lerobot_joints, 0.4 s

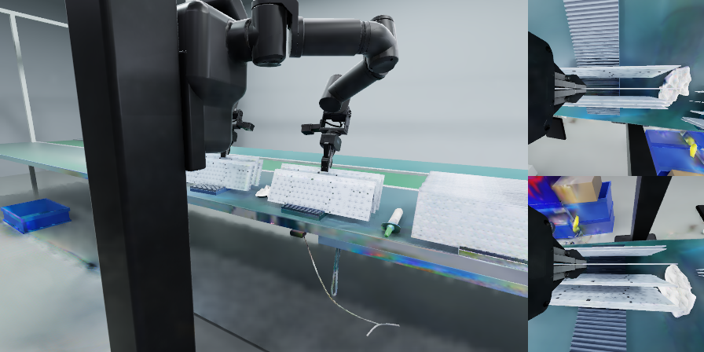R joints -94 -57 115 -115 -25 54 71, 324 -272 132, -40 1 -92, 92 -2 -40, 3. L joints -92 50 -112 -101 24 51 -75, 384 260 133, -38 -3 -92, -92 -8 38, 3. Camera -649 -621 321, 83 52 -21, 54 -84 0
{"right_j1.pos": -93.8, "right_j2.pos": -56.9, "right_j3.pos": 115.0, "right_j4.pos": -114.5, "right_j5.pos": -24.8, "right_j6.pos": 53.7, "right_j7.pos": 71.5, "right_grip.pos": 3, "left_j1.pos": -92.3, "left_j2.pos": 50.1, "left_j3.pos": -111.7, "left_j4.pos": -100.6, "left_j5.pos": 24.0, "left_j6.pos": 51.2, "left_j7.pos": -75.4, "left_grip.pos": 3}

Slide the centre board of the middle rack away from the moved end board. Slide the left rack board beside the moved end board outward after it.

{"right_j1.pos": -93.2, "right_j2.pos": -57.0, "right_j3.pos": 115.0, "right_j4.pos": -114.6, "right_j5.pos": -25.0, "right_j6.pos": 53.7, "right_j7.pos": 70.9, "right_grip.pos": 0, "left_j1.pos": -91.7, "left_j2.pos": 49.4, "left_j3.pos": -111.7, "left_j4.pos": -99.3, "left_j5.pos": 23.9, "left_j6.pos": 50.4, "left_j7.pos": -75.3, "left_grip.pos": 0}
